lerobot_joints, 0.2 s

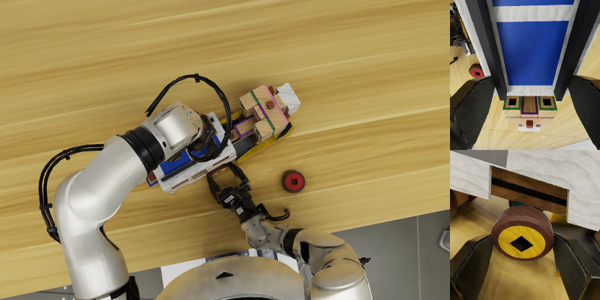R joints -11 -14 80 46 13 -37 -48, 252 -21 31, 91 38 -17, 41 -85 32, 52. L joints -102 23 -105 20 88 -53 23, 300 -10 172, 8 -24 -97, 95 32 -1, 64. Camera 126 -11 894, 19 -4 -98, -18 -98 0
{"right_j1.pos": -11.1, "right_j2.pos": -14.2, "right_j3.pos": 80.3, "right_j4.pos": 45.6, "right_j5.pos": 13.0, "right_j6.pos": -37.5, "right_j7.pos": -47.9, "right_grip.pos": 65, "left_j1.pos": -101.6, "left_j2.pos": 23.3, "left_j3.pos": -104.9, "left_j4.pos": 19.7, "left_j5.pos": 88.0, "left_j6.pos": -53.5, "left_j7.pos": 22.6, "left_grip.pos": 80}

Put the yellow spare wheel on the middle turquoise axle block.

{"right_j1.pos": -11.3, "right_j2.pos": -13.6, "right_j3.pos": 80.2, "right_j4.pos": 46.3, "right_j5.pos": 13.2, "right_j6.pos": -37.7, "right_j7.pos": -47.7, "right_grip.pos": 15, "left_j1.pos": -101.6, "left_j2.pos": 23.3, "left_j3.pos": -104.9, "left_j4.pos": 19.7, "left_j5.pos": 88.0, "left_j6.pos": -53.5, "left_j7.pos": 22.6, "left_grip.pos": 29}
